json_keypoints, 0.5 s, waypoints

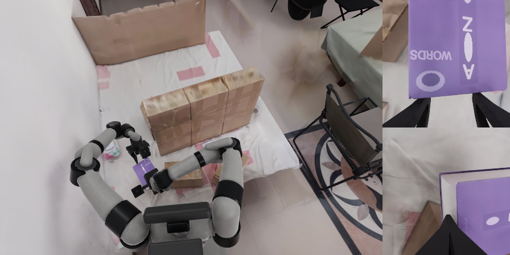R 226 137 217, 20 29 -94, 85 42 31, 0. L 353 199 217, -51 -3 -86, -48 84 25, 45. Camera -116 -43 1228, 54 -3 -84, -9 -100 -2
{"right": {"points": [201.5, 102.2, 329.3, 217.0, 132.4, 213.8, 234.0, 140.8, 220.0]}, "left": {"points": [414.2, 203.5, 320.4, 337.7, 227.0, 225.1, 368.8, 171.7, 209.1]}}

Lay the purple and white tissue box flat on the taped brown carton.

{"right": {"points": [218.8, -19.4, 350.7, 232.4, 16.5, 236.6, 245.2, 29.9, 244.1]}, "left": {"points": [366.4, 120.8, 332.1, 283.9, 118.2, 239.1, 328.7, 74.0, 223.3]}}
